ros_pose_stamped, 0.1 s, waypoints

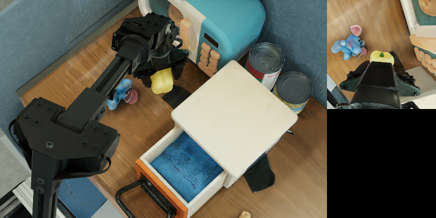R 352 147 74, -2 -2 -100, 93 -37 -1, 40. Camera 73 -166 847, 28 31 -91, 74 -67 0
pose: {position: {x: 0.3523, y: 0.1471, z: 0.0737}, orientation: {x: 0.828, y: 0.561, z: -0.013, w: 0.003}}
gripper: {position: 0.0396}

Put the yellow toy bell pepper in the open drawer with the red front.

pose: {position: {x: 0.3509, y: 0.1406, z: 0.0988}, orientation: {x: 0.855, y: 0.519, z: -0.006, w: 0.002}}
gripper: {position: 0.0330}
